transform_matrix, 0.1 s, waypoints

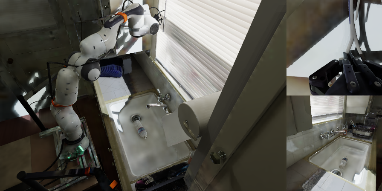R 666 410 698, 9 100 0, -65 6 -76, 8. Camera 132 -757 1091, 33 64 -70, 89 -46 0
matrix: 0.756 -0.647 0.093 0.666 -0.069 0.063 0.996 0.410 -0.650 -0.760 0.003 0.698; gripper: 0.008

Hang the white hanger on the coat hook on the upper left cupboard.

matrix: 0.770 -0.629 0.103 0.677 -0.083 0.062 0.995 0.408 -0.632 -0.775 -0.005 0.694; gripper: 0.000
